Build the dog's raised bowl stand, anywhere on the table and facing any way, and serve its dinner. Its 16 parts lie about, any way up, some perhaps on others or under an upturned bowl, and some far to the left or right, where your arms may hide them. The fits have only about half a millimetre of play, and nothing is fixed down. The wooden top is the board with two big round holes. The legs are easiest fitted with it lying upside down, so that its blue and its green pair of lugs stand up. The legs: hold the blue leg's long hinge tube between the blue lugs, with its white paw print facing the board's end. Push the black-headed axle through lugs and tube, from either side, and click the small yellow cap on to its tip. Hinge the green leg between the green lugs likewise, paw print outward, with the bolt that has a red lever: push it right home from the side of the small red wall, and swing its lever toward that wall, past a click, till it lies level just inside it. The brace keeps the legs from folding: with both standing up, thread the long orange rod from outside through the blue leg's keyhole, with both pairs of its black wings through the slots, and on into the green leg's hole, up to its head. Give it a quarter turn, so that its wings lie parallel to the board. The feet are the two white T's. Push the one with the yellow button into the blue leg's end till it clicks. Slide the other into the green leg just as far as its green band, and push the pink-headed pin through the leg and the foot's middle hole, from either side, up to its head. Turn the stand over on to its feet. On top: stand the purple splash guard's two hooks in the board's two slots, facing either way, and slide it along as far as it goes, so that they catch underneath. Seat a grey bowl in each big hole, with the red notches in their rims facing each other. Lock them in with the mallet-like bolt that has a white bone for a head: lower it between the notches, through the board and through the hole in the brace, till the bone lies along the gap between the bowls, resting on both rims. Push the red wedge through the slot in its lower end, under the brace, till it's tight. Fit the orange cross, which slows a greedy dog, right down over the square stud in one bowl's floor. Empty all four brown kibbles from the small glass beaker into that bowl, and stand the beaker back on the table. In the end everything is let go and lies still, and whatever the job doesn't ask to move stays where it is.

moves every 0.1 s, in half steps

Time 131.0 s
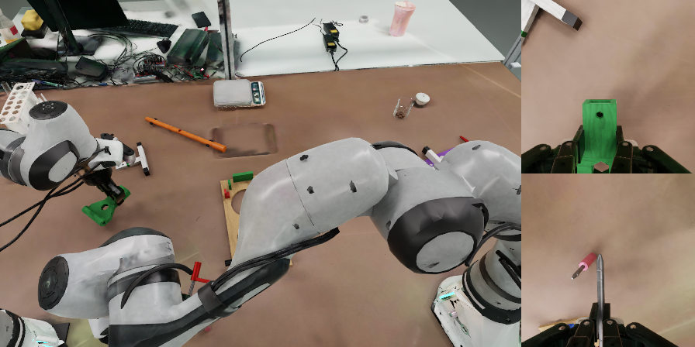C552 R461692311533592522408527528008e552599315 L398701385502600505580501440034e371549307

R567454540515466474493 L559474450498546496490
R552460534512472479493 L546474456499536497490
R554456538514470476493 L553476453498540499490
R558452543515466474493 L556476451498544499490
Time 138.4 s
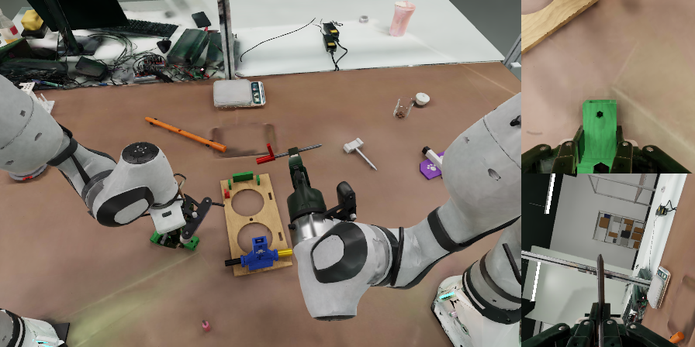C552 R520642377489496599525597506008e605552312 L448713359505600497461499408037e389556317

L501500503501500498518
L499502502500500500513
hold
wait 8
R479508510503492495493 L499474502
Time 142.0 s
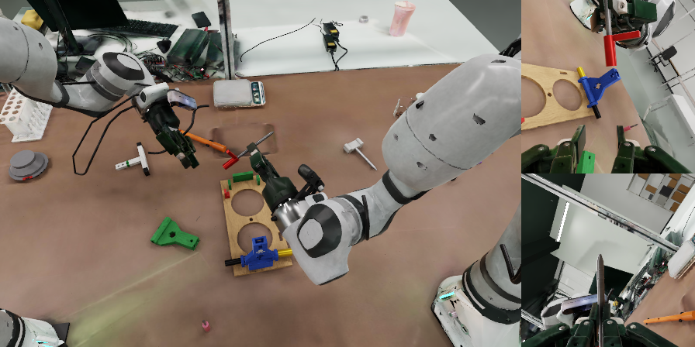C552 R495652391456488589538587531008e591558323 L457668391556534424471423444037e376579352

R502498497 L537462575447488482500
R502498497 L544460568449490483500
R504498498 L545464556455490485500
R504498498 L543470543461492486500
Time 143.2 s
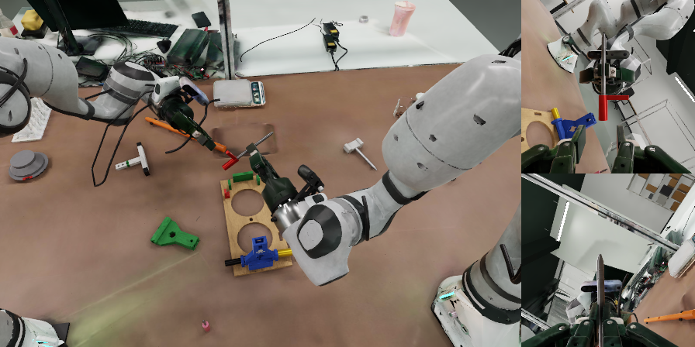C552 R495652390456488589538587531008e591558323 L468659399564502423463413467037e375596362

R504498501 L517508482493500503500
R504496501 L515508488493498503500
R503496499 L513508492495498504500
R503496499 L511508495495498504500
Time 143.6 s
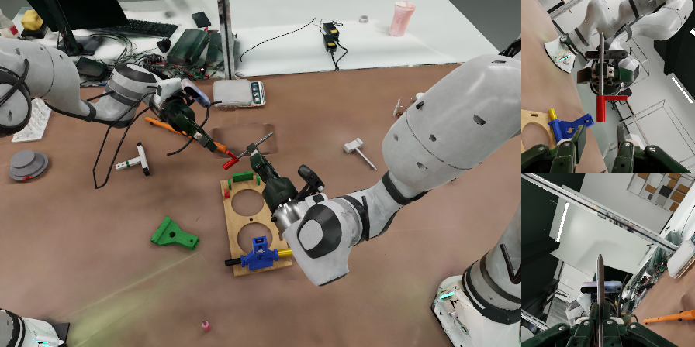C552 R496652390456488589538587530008e591558323 L469659397564501423463413468037e375596362

R503496499 L508508496
R501496498 L508508496
R501496498 L508508496
R501496498 L508508496
L507506497
L503504499
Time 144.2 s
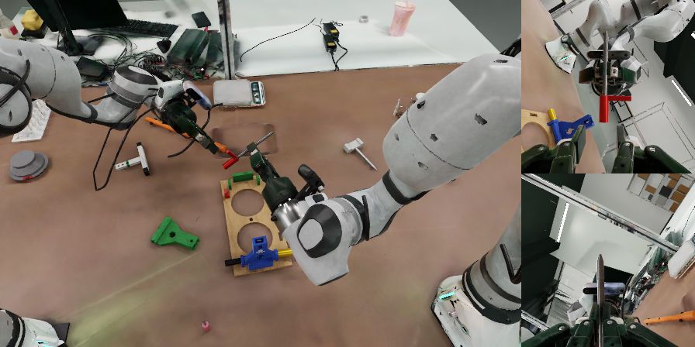C552 R495651390456488589538587531008e591558323 L470660397564501423464412469037e376596362

hold
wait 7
L515500481502500497500
L529500464502500494500
L540500447503500492500
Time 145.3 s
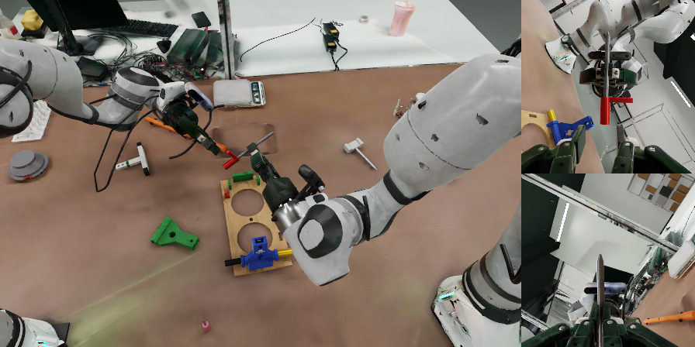C552 R496651390456488589538587531008e591558323 L472660395564500423464412470037e376596362

L540502440504500491500
L532500444507500490500
L524496453506498492500
L517494463504498493500
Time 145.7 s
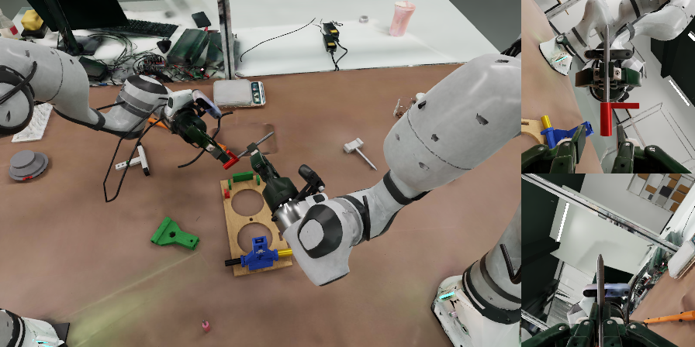C552 R496651390456488589538587531008e591558323 L478661389564498423461413470037e379594361

L514494468505498496500
L510494473505498496500
L511494476505498496500
L511494476
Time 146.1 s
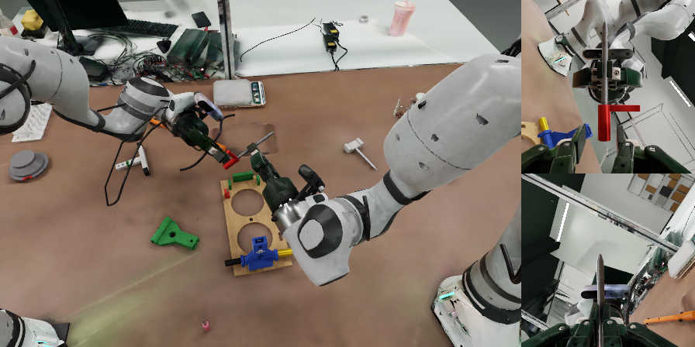C552 R496651390456488589538587531008e591558323 L480661386564499424462413469037e379591359

L510496478
L509496479
L508496481
L507496486
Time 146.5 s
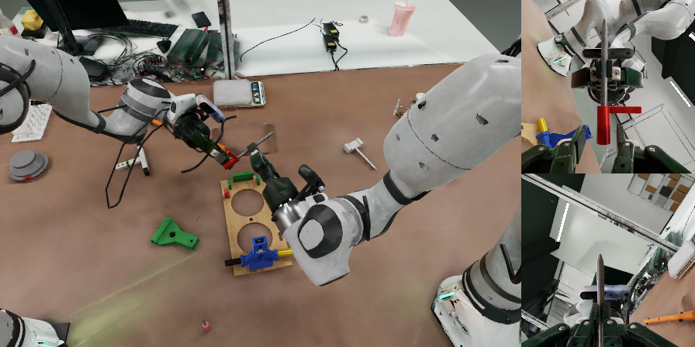C552 R496651390456488589538587531008e591558323 L481661384565499424462413469037e379590359

L507496486
L506496487505500496500
L503494488503500495500
L502494489503500495500
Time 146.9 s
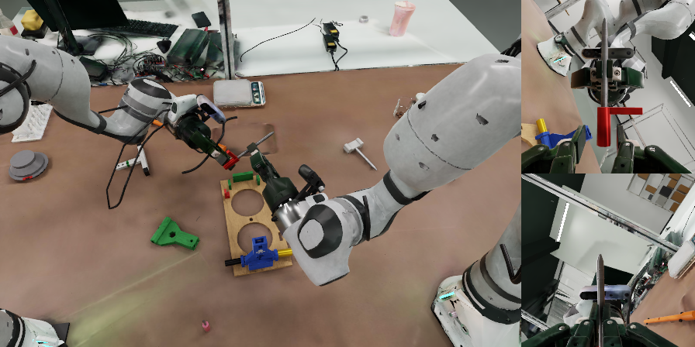C552 R496651390456488589538587531008e591558323 L481661384565499424462413469037e380590359

L501494491503500495500
L501494491505500496500
L501494491505500496500
L501496491
L499496494
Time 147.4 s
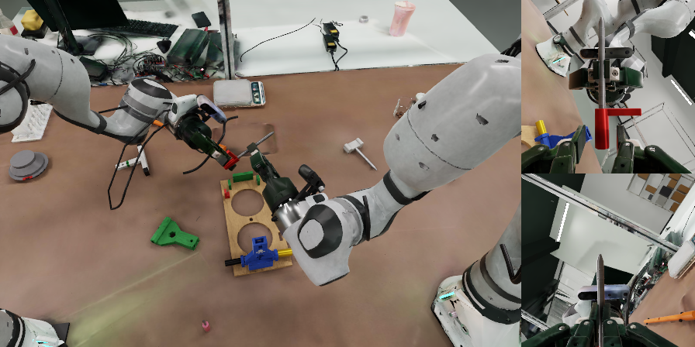C552 R496651390456488589538587531008e591558323 L482660382564499423461414468037e380589358

L497498498
L496500499
L496500502
L496500502
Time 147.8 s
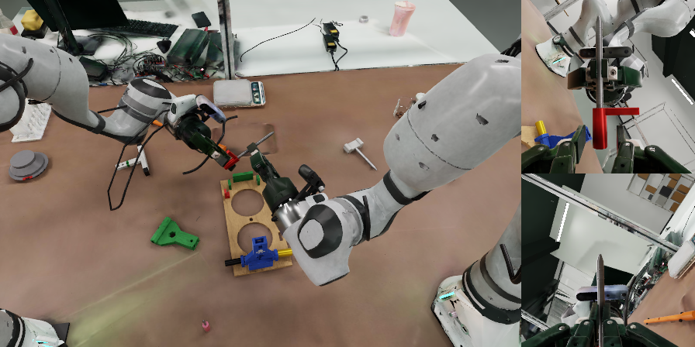C552 R496651390456488589538587531008e591558323 L482660382565499424460414467037e379589358

hold
hold
hold
hold
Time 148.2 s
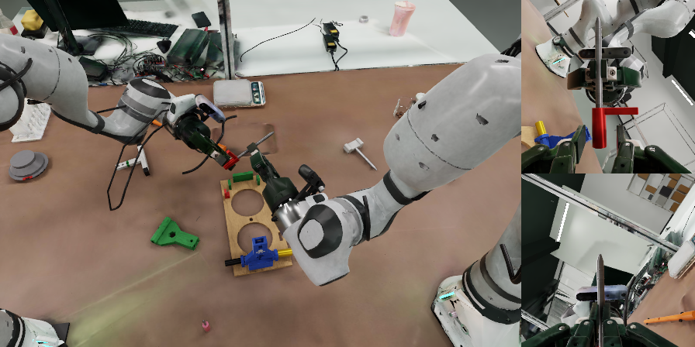C552 R496651390456488589538587531008e591558323 L482660382565499424460414467037e379589358

L500502500500500500463
L500502500500500500463
L500504500500500500463
L500502500500500500480
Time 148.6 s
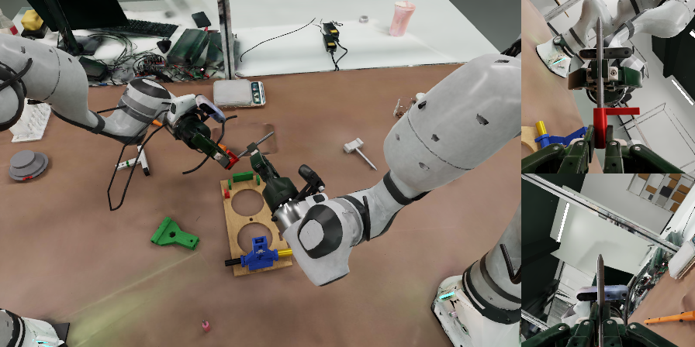C552 R496651390456488589538587531007e591558323 L482660382565499424460414467015e379589358

L500502500500502500485
L500502500500502500485
L500502500500502500485
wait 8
R500502500499500502522
R502502501499500502522
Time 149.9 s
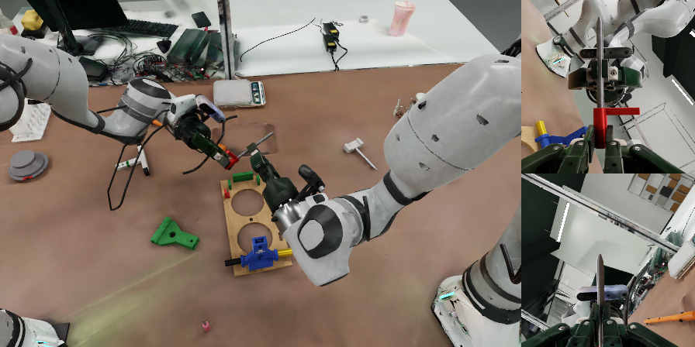C552 R496651390456488589538587531012e591558323 L482660382565499424460414467015e379589358

R502502501499500502522
R502502501499500502512 L501496503
L502494504
L502494504
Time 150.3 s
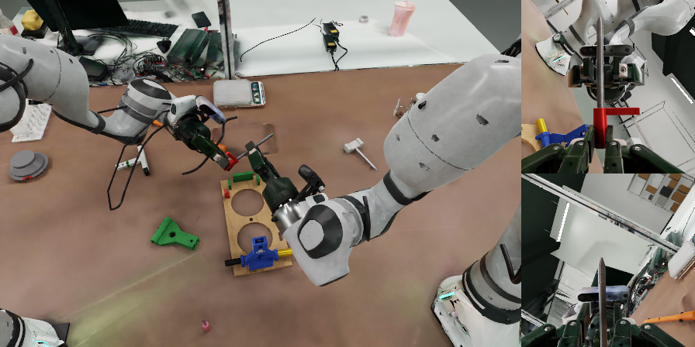C552 R496651390456488589538587531029e591558323 L481661382564500423460414467015e379589358

L503494502
L502496501
hold
hold
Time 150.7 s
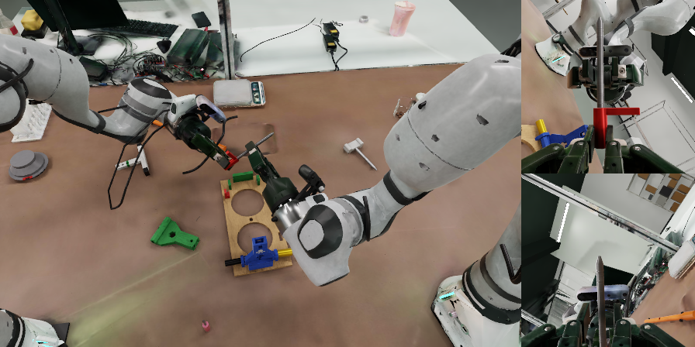C552 R496651390456488589538587531029e591558323 L481660382564500423460414467015e379589358

hold
hold
hold
R521498483 L483498522
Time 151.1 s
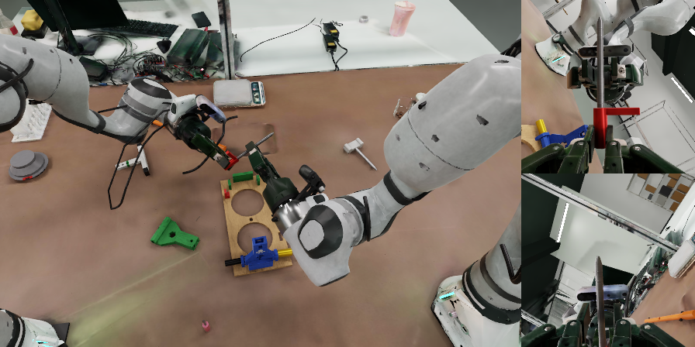C552 R496651390456488589538588530029e591557322 L481660382564499423460414467015e379589358

R540494464 L464500543499498502490
R549492455495502504500 L441516552505498511490
R547486447489504509500 L423534555511500517490
R540482450484504513500 L414550546515502524490
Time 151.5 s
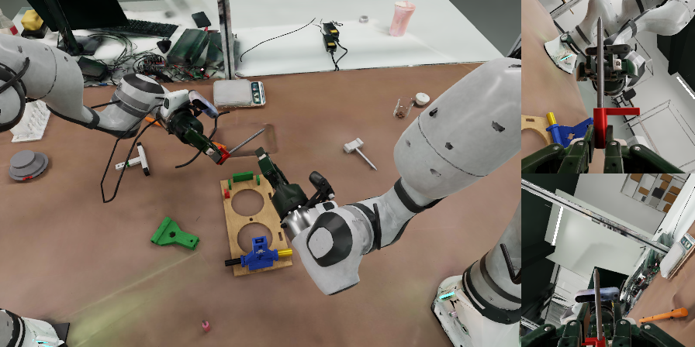C552 R502653386459491591536590526029e594556320 L474663389565504424464414464015e377590359

R525480462488502511500 L435538529511502519490
R513488466481504514527 L439542520513502523490
R507498468477508516527 L437550511518504527490
R500504467475508517526 L434554509521502530490
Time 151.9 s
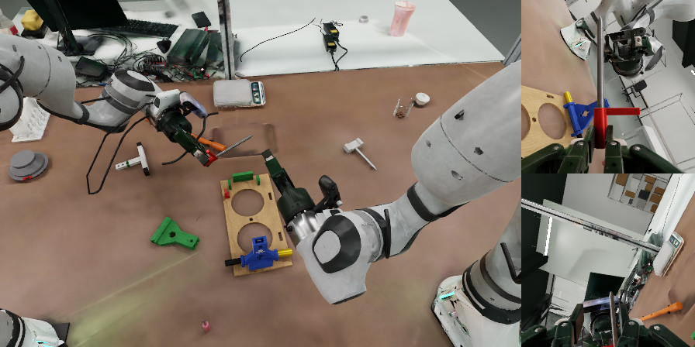C552 R506652382463495593530594517048e598554317 L465670392563514424471413460015e375590359

R490506465472510520513 L428560510526502537490
R480508465470512523500 L425562508530500539490
R474506471472510520500 L432554501526500537490
R469508475473512523500 L431556495526500537490
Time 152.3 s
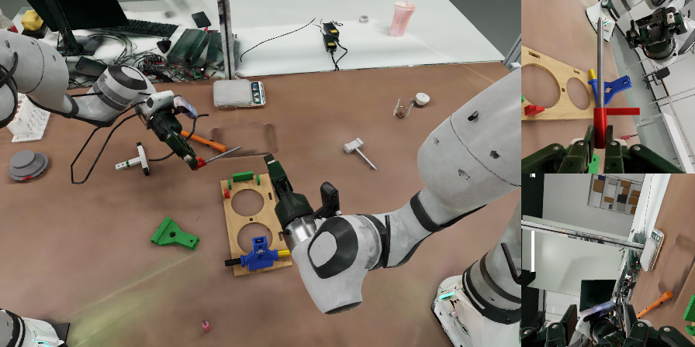C552 R506653378469504595520598503056e599553316 L456678396559532426483415450015e375587358

R468512476472514525500 L426562492528502538490
R469510477474512521500 L432556491526500537490
R467514478474512521500 L429560491526500537490
R467516478473512523500 L426564492526500537490
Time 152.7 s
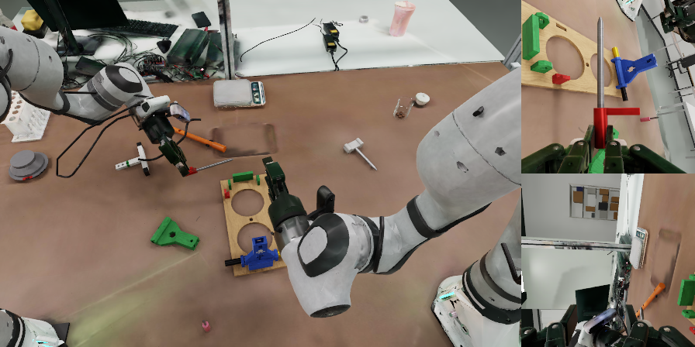C552 R505655376476512596509599489056e599553315 L448688396552548430495419441015e376583355

R466516480474512521500 L426562492526502537490
R466516480476514522500 L430568494526502534490
R464518481476514522500 L433574496524500533490
R463520480476514522500 L435580497524500533490
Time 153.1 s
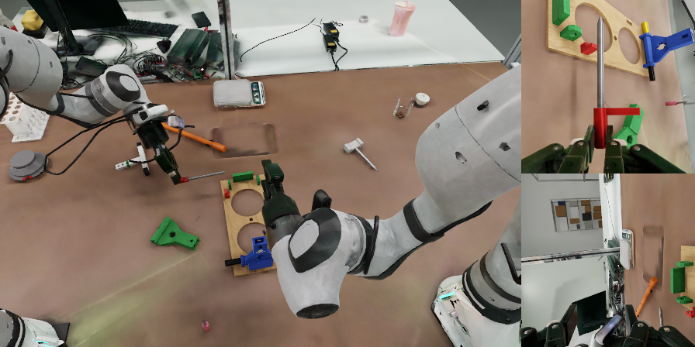C552 R504655374481520596496598478056e599553315 L440699397544562435505426433015e377580353

R465520484482510517500 L448558495520500525490
R462524485478514519500 L480554494514502519490
R461530484473518526500 L508554498512502515490
R457532481468522530500 L510542499508502513490
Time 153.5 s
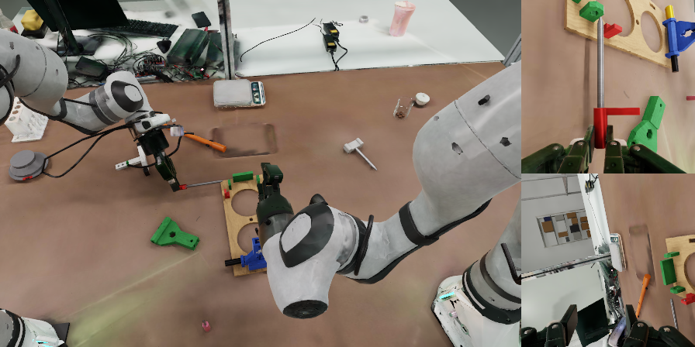C552 R502657373486528595482594470056e599554315 L439706397540568439510430429015e379580353

R453532481468526534500 L504534501508502510490
R452532482468528534500 L494522501504500508490
R452532482468528534500 L486512507506500506490
R452532485470528535500 L483508508506500506490
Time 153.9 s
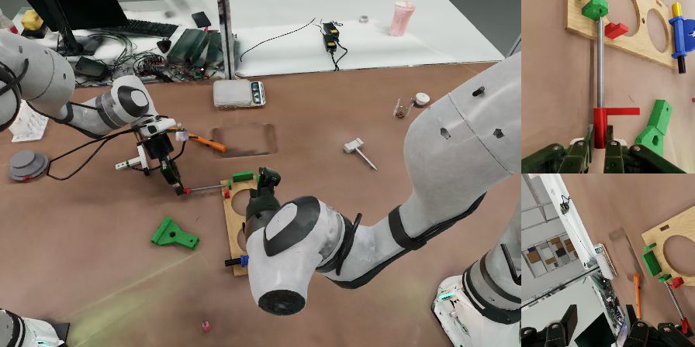C552 R500659370492538592464585462056e597554316 L441709396539569439511431429015e381582353

R452532485470528535500 L485506509506500506490
R453532488470530535500 L487504506504500505490
R453532488470530535500 L492502502
R453530488471532536500 L495498497
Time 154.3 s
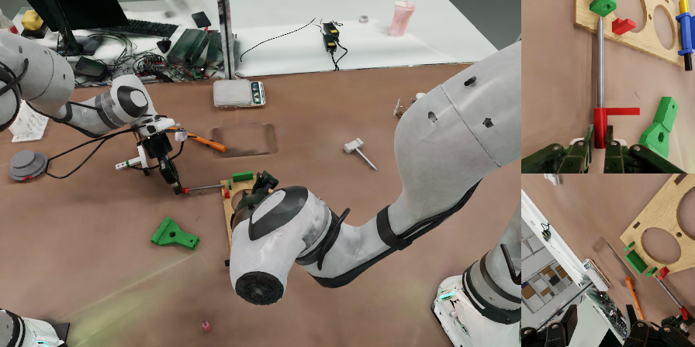C552 R497661368499551586440569459056e595555317 L439710398537571440512432427015e381582353

R453530488472532534500 L498498496
R454530486474532536500 L498496496
R454530486474532536500 L499496494
R459526490479524524500 L499496494
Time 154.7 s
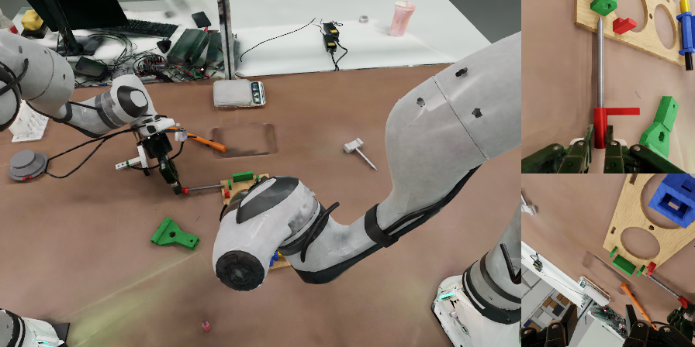C552 R494664367503560580423552463056e593556319 L439710398537571440512433427015e381581353

R459524492480522523500 L499496494
R459522492482524524500 L501496496
R461522491483520522500 L499498497
R459522490483522522500
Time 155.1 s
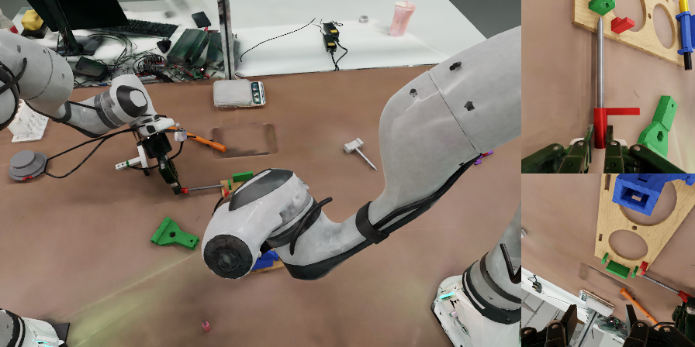C552 R492665366505566575413540470056e592557320 L439710397537571440512433427015e381581353

R459524490482524524500
R461522491483522522500
R463518495486514514500
R468516498490506508500
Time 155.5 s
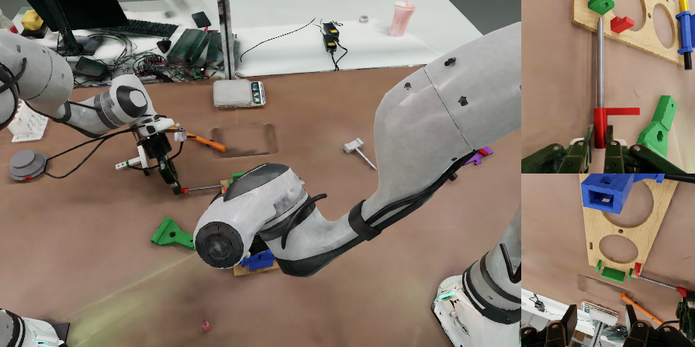C552 R490666365505571571407530477056e591558321 L439710397537571440513433427015e381581353

R472514498492502504500
R473514497493500503500
R474512495
R478510497
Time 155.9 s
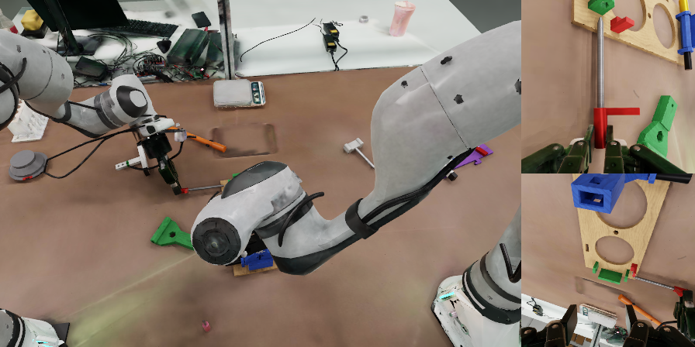C552 R489667365505572569407528477056e590558321 L439710397537571440513433427015e381581353

R484508499
R490506501
R497502501
hold
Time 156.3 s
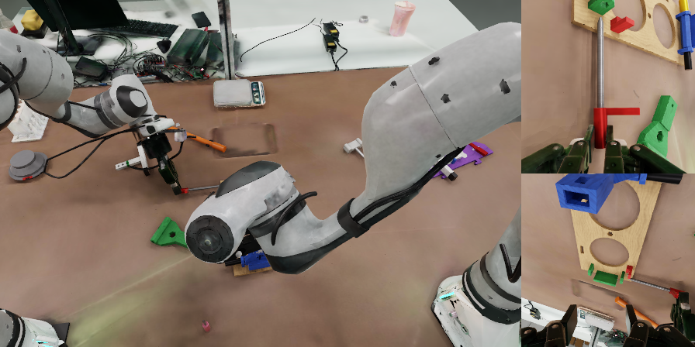C552 R487669365505573568407527477056e588559323 L439710397537571440513433427015e381581353

R503496499
R503494499
R504494501
R504494501
R504494501
R504494501
R504494501
R504494501
R504494501
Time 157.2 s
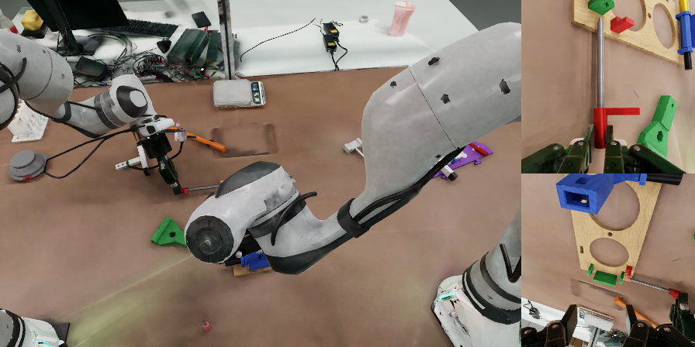C552 R486669365505573568407528477056e588559323 L439710397537571440513433427015e381581353

R504496501
R504496501
R504498501
R504500501
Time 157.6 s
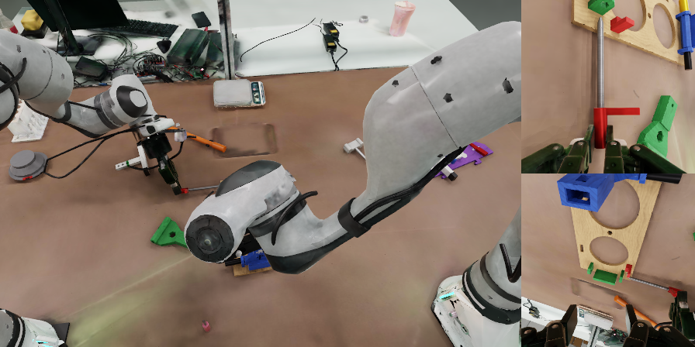C552 R486668365504573568407528476056e588559323 L439710397537571440513433427015e381581353

R506502502
R506502502
R499506497496512509500
R494510494490524519500
R486512493486534529500
R476512493484540535500
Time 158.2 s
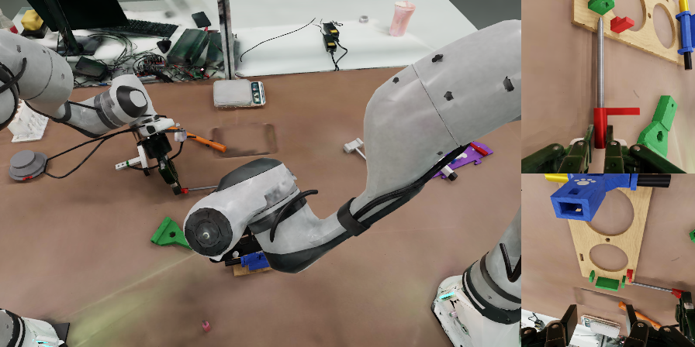C552 R487669363506577564403520485056e589559323 L439710397537571440513433427015e381581353

R470512495483542537500
R466514494483544537500
R464516496483544537500
R463518495483546537500
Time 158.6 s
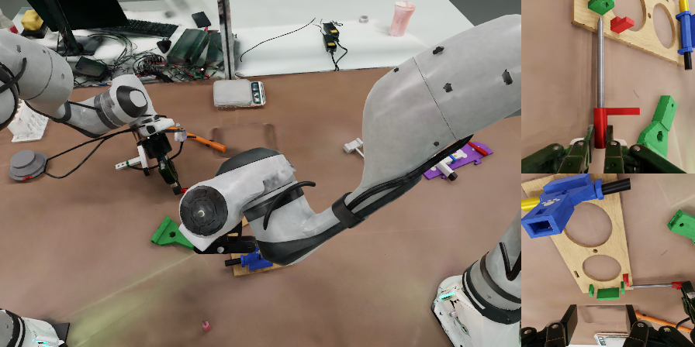C552 R485670362505583556400504503056e589559324 L439710397537571440513433427015e381581353

R462520496483546537500
R460522495481546536500
R460524495482546534500
R460526495482548534500
